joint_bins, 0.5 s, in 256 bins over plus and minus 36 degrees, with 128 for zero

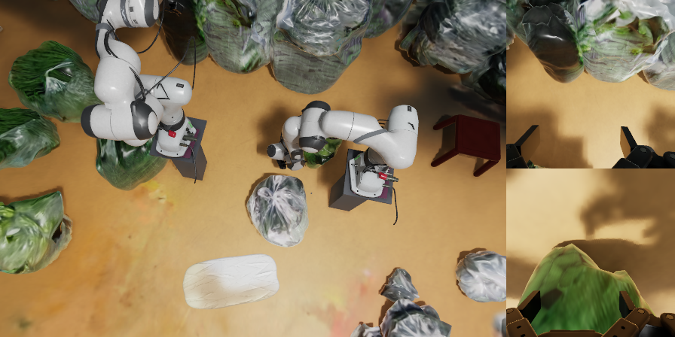R joints 89 92 -9 -92 -25 147 -12, 157 -199 117, 34 -56 -76, 84 54 -2, 88. L joints 6 -65 5 -161 1 125 7, 344 527 905, 48 0 -88, 1 -100 1, 88. Camera -595 -11 1901, 32 5 -95, 20 -98 2

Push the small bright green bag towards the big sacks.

128 128 127 123 124 138 128 255 128 128 128 128 128 128 128 254
